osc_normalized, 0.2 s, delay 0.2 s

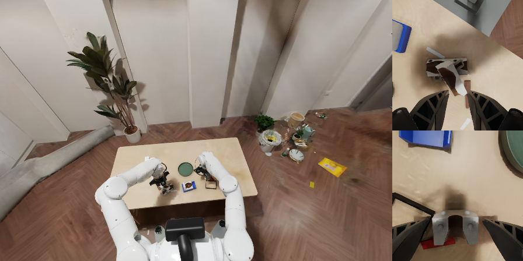R 556 -149 40, 0 1 -100, 94 34 0, 74. L 464 190 125, 0 0 -100, -55 84 0, 24. Camera -78 -30 1257, 68 -5 -73, -7 -100 0

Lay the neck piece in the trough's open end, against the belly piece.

[0.005, 0.001, -0.002, 0.000, 0.000, 0.000, -0.87, 0.000, 0.000, 0.000, 0.000, 0.000, 0.000, 0.40]
